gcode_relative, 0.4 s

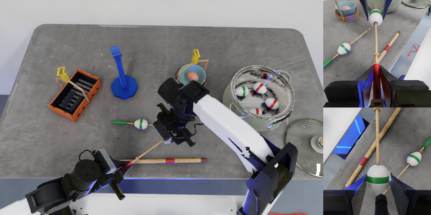R 250 -37 142, -15 22 -96, 82 58 1, 41. L 151 96 132, 47 -64 -61, -80 -60 0, 13. Camera -6 -1 852, 45 -1 -89, 1 -100 2

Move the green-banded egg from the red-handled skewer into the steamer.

T1 G91 G1 X24.2 Y-34.2 Z3.2 A0.0 B0.0 C0.0 S33.7
T2 G91 G1 X0.0 Y0.0 Z0.0 A-0.1 B0.1 C-0.1 S0.0
